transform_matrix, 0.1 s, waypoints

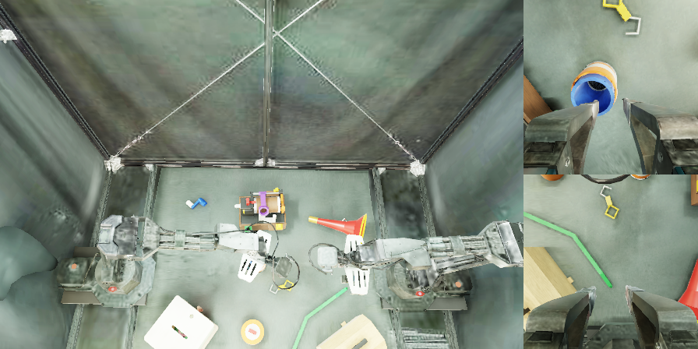R -21 -215 228, -2 23 -97, 100 -3 -3, 30. L 31 32 109, 0 -2 -100, -92 40 -1, 25. Camera -229 12 1245, 45 0 -89, 2 -100 1
right matrix: 0.031 0.999 -0.021 -0.021 0.973 -0.025 0.230 -0.215 0.229 -0.028 -0.973 0.228; gripper: 0.030
left matrix: -0.396 -0.918 -0.001 0.031 -0.918 0.396 -0.024 0.032 0.022 -0.009 -1.000 0.109; gripper: 0.025

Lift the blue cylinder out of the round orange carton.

right matrix: 0.034 0.999 -0.022 -0.021 0.973 -0.028 0.228 -0.215 0.227 -0.029 -0.974 0.228
left matrix: -0.399 -0.917 -0.011 0.031 -0.917 0.399 -0.006 0.034 0.010 0.008 -1.000 0.091
